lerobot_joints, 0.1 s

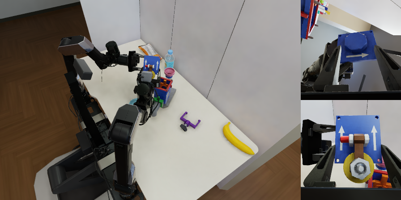R joints 40 107 -47 -73 7 3, 341 4 253, 64 73 23, 75 -66 0, 80. L joints -26 100 -40 -68 -28 -124, 344 74 249, 58 -80 14, 32 38 87, 58. Camera -15 -563 831, 34 54 -77, 85 -53 0
{"right_j1.pos": 39.7, "right_j2.pos": 107.4, "right_j3.pos": -47.1, "right_j4.pos": -72.6, "right_j5.pos": 6.7, "right_j6.pos": 3.0, "right_grip.pos": 82, "left_j1.pos": -26.2, "left_j2.pos": 99.7, "left_j3.pos": -39.6, "left_j4.pos": -68.0, "left_j5.pos": -27.9, "left_j6.pos": -123.9, "left_grip.pos": 59}

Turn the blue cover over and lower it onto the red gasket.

{"right_j1.pos": 39.7, "right_j2.pos": 107.4, "right_j3.pos": -47.1, "right_j4.pos": -72.6, "right_j5.pos": 6.7, "right_j6.pos": 3.0, "right_grip.pos": 40, "left_j1.pos": -26.8, "left_j2.pos": 101.6, "left_j3.pos": -38.4, "left_j4.pos": -73.7, "left_j5.pos": -29.0, "left_j6.pos": -129.3, "left_grip.pos": 60}
